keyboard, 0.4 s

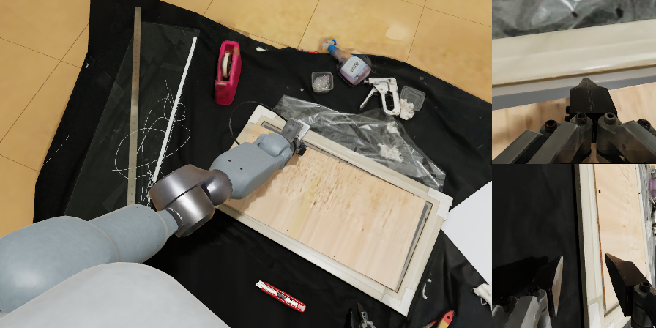R 294 1133 66, 2 53 85, 29 -81 50, 39. L 179 1170 593, 37 78 50, 80 0 -60, 0. Camera 1187, 0 92 40, 100 0 0

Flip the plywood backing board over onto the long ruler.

L> d11 f1 s20 e2
